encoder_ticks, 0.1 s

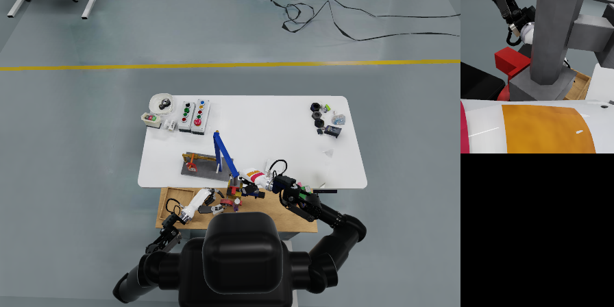R joints 38 -31 44 115 -72 20 -30, 325 -4 221, -38 82 -43, 88 46 10, 20, tips -70 114 181, -80 164 200, -69 120 144, -87 119 134, -108 124 126. L joints 16 23 -62 -110 100 0 -12, 273 53 169, -16 -99 -4, 99 -16 2, 37, tips -1 137 172, 4 197 183, 17 144 132, 32 153 122, 53 161 116. Camera -15 8 1237, 44 1 -90, 1 -100 -1
2484,1692,2547,3356,1229,2275,1702,20,-70,114,181,-80,164,200,-69,120,144,-87,119,134,-108,124,126,2231,2310,1341,796,3182,2045,1909,37,-1,137,172,4,197,183,17,144,132,32,153,122,53,161,116

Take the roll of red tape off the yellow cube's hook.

2484,1692,2547,3356,1229,2275,1702,3,-70,114,181,-80,164,200,-69,120,144,-87,119,134,-108,124,126,2228,2307,1342,797,3186,2048,1908,2,-1,144,169,5,187,182,17,144,132,32,153,122,53,161,116
